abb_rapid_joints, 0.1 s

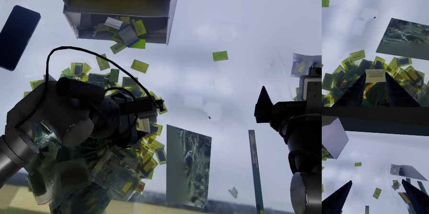R joints -10 -8 -8 -137 -13 86 -93, 442 -237 213, 81 8 -58, 12 -99 3, 103. L joints -33 40 -35 -99 63 66 126, 373 65 53, 14 -54 -83, -97 -25 0, 42. Camera 186 7 1004, 24 2 -97, 9 -100 0
T_ROB_R: MoveAbsJ [-10.4,-8.1,-7.7,-137.5,-13.4,86.0,-93.4], vmax, fine, tool0;
T_ROB_R: g_MoveTo 103.4;
T_ROB_L: MoveAbsJ [-32.7,40.2,-34.5,-98.6,62.8,65.7,125.6], vmax, fine, tool0;
T_ROB_L: g_MoveTo 41.7;

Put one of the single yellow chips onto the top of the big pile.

T_ROB_L: MoveAbsJ [-28.9,44.6,-32.1,-100.2,66.4,64.5,129.5], vmax, fine, tool0;
T_ROB_L: g_MoveTo 31.1;
